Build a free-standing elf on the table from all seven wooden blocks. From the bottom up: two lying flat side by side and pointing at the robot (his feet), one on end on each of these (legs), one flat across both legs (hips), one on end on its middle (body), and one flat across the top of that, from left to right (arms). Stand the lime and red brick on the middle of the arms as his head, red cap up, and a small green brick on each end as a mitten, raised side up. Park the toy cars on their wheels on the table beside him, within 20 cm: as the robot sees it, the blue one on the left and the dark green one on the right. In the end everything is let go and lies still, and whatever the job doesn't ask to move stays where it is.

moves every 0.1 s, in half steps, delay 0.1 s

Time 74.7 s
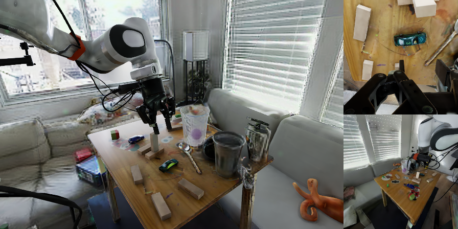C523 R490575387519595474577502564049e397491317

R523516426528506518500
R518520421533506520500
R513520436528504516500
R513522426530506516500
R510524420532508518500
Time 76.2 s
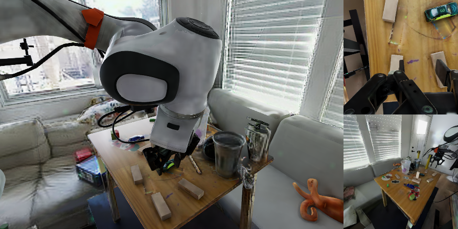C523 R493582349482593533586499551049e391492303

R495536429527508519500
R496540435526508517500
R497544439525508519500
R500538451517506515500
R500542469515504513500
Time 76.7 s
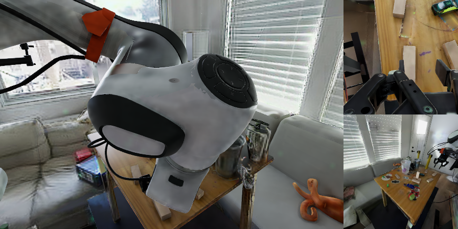C523 R491586338476582551589498546049e394492301

R499542486513504512500
R498542492511504512500
R496542491508504510500
R497538488508502510500
R497536488508502509500
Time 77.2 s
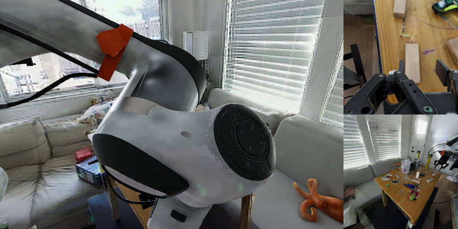C523 R491591337473576560590498543049e399491301

R497534486508504509500
R497536486508504509500
R497530486504504509500
R497526486502502508500
R499520486499500506500
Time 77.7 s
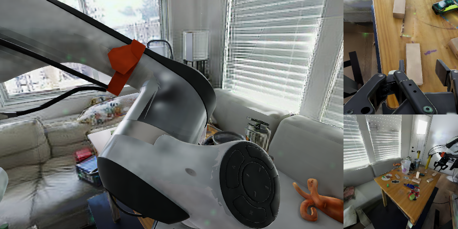C523 R490594338472571565591498542049e402491301

R499516486
R499514486
R501514484
R501512485
R502510489
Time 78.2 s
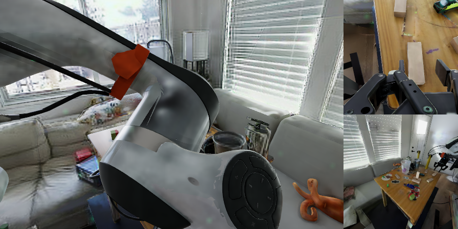C523 R490596337471570565591499542049e404492302

R503506493
R503500497
hold
hold
hold
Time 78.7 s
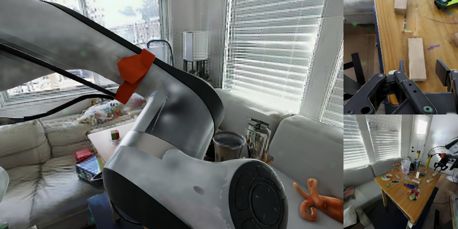C523 R490597336470570565591500542049e405492302

hold
R497502497
R498502498
hold
hold
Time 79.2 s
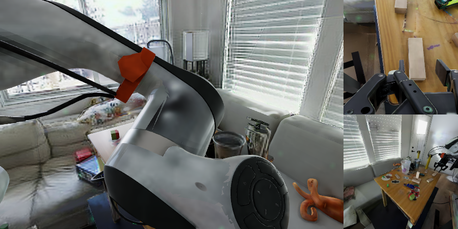C523 R490596336470571564591500542049e405492302

hold
R497510505
R495518507
R494524509
R494526511
R495528513
R499524513
R501524512
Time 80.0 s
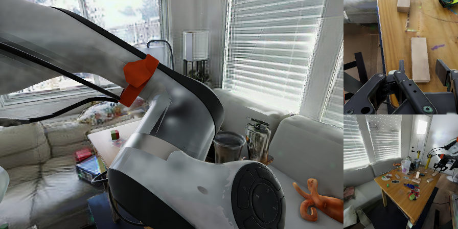C523 R489599337468570563590502543049e407492303

R503524514501502494500
R504522511501502494500
R504518511503502493500
R506514511503502493500
R506512511503504493500
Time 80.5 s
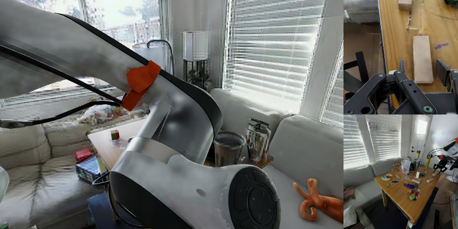C523 R488601337467571563590503544049e408492303

R506510511503504493500
R506510511503504493500
R504506509503502495500
R502504508
R501500506
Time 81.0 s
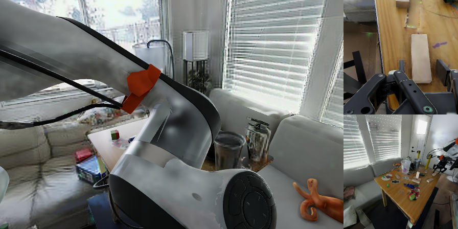C523 R489603338469571564590501543049e408492303

hold
hold
R500496498
R500496498
R500496498
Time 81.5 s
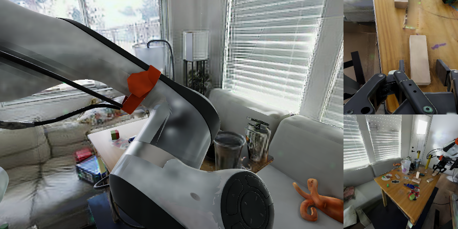C523 R489603339470571564590500543049e408492303

hold
hold
hold
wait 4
R498500500500500500460
R498500500500500500460
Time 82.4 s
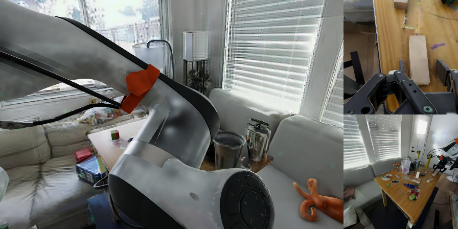C523 R489603339470571564590500543047e407492303

R498500500500500500460
R498500500500500500466
R498500500500500500475
R498500500500500500475
R500500500498500500475
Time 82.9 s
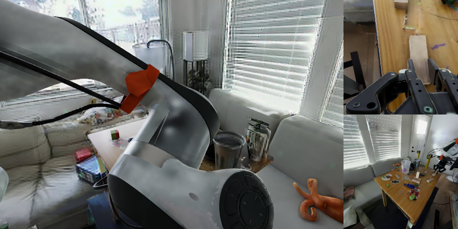C523 R489602339470571564590500543025e406492303

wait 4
R498476500
R498452502
R485434524484496493490
R471424545471492488490
R457432568459488482490
R452444580454488477490
R456468563463492479490
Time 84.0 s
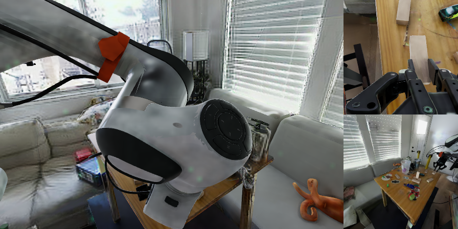C523 R486592346471580553588501547025e396491302

R457482558465494479490
R458488554464494477490
R468494544469494480490
R466492552467492478490
R465490559464492477490
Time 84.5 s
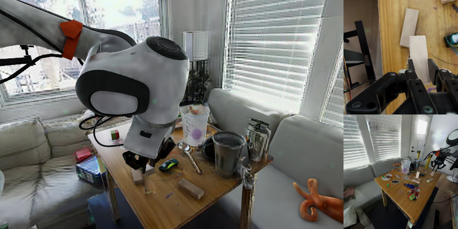C523 R478587358480592533585500552025e381493301

R472492549469494480490
R469492556469492478490
R468490560466492477490
R476492550471492480490
R474488561469492478490
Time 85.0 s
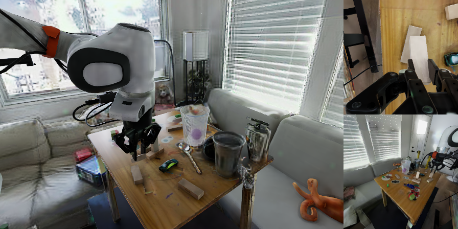C523 R471585369491599512583500556025e375495302

R476484569466490477490
R484484561471492480490
R481482572471490478490
R479482576467490478490
R486486566472492484490
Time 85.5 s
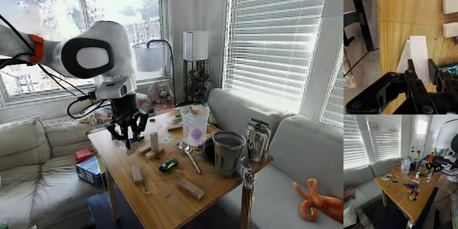C523 R465582380508599494579497561025e372495305

R484486577468490484490
R487484583466490483490
R491486573471492488490
R502488584468492486490
R517488588466492483490
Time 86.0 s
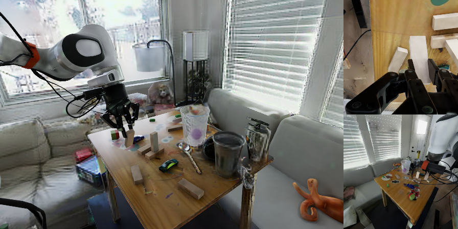C523 R460579393526594477575496566025e376494311

R522490575471494488490
R539500576473494487490
R553504566475494489490
R562508558475496489490
R549510549481498498490
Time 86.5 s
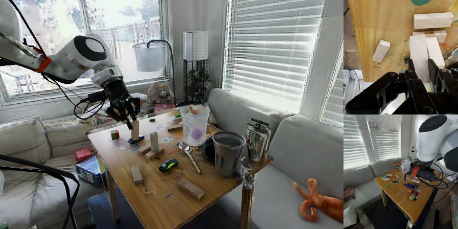C523 R464577403543582463571495571025e389493321

R535522540485498499490
R525528529488498501490
R517530521487498499490
R510528516487498499490
R507526515487498499490
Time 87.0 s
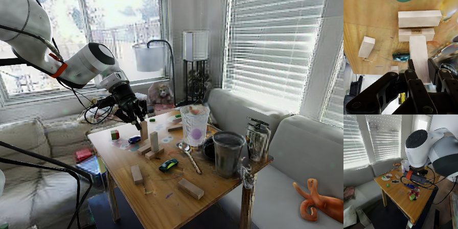C523 R470581407549576457569497572025e403493327

R505524515490498500490
R505522515490498500490
R505522515490498500490
R505518513492500502490
R503514514493500504490
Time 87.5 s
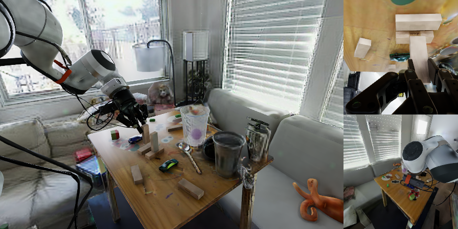C523 R471585408553571454568497574025e409495330

R503508512495500505490
R502504510495500507490
R502502510497500507490
R502502508497500507490
R502504508497500507490
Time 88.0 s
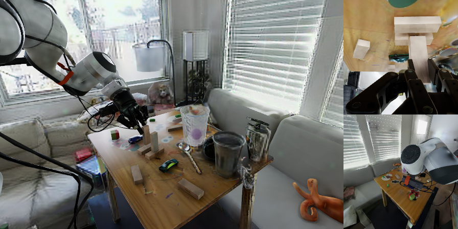C523 R471586409554570453568497573025e412496332

R501504506497500505490
R501504504
hold
hold
hold
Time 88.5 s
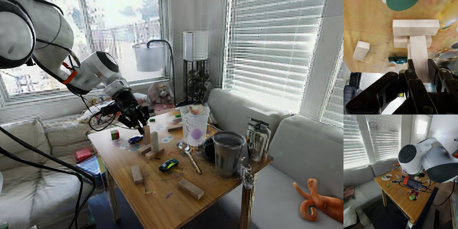C523 R471587410552571452568500573025e415497333

R500496498
R500496498
R501496496
R501496496
R501496496
R501502496
R499508496
R500514498
R500520498
R498524498
R498524498
R498522498
R500518500
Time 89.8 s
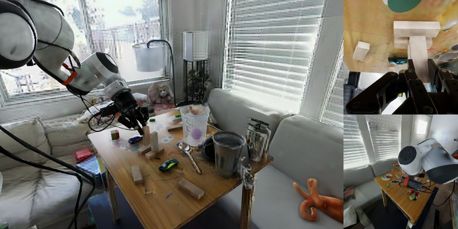C523 R471587410552570452567501574025e415497333

R500516500
R500516500
R500516500
R500514500
R500512502
R501508504
